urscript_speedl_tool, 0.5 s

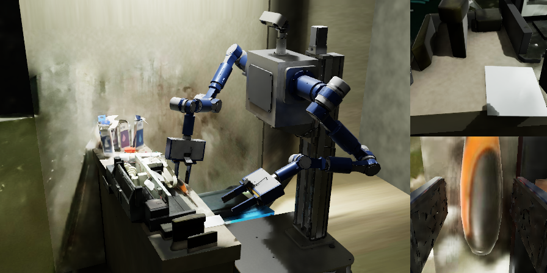R -97 808 1689, -13 97 -21, -89 -21 -41, 42. L 88 758 1395, -87 38 -31, -33 3 94, 86. Camera 841, 0 34 94, 100 0 0

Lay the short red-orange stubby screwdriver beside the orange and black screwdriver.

speedl(in_tool([-0.162, -0.001, -0.092, -0.16, -0.03, 1.02]), a=5) # right
rq_move(187) # right
speedl(in_tool([0.000, 0.000, 0.000, 0.00, 0.00, 0.00]), a=5) # left
rq_move(0) # left
